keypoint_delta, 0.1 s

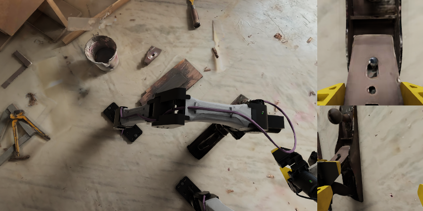R 420 651 -47, -18 83 54, 56 53 -63, 94. L 279 727 92, 6 99 9, 68 3 -74, 59. Camera 820, 0 97 23, 100 0 0

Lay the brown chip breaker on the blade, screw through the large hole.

R500500500497498503502502497 L498501498490500513514502486
